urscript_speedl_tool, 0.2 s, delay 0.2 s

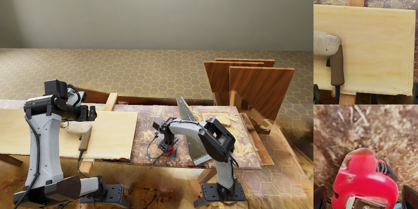R 57 817 355, 2 100 -2, 67 0 74, 80. L -353 509 380, -3 87 50, 100 2 4, 98. Camera 838, -2 75 66, 100 2 0

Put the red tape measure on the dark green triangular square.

speedl(in_tool([-0.005, -0.002, 0.004, -0.01, -0.01, 0.00]), a=5) # right
rq_move(87) # right
speedl(in_tool([0.000, 0.000, 0.000, 0.00, 0.00, 0.00]), a=5) # left
rq_move(0) # left
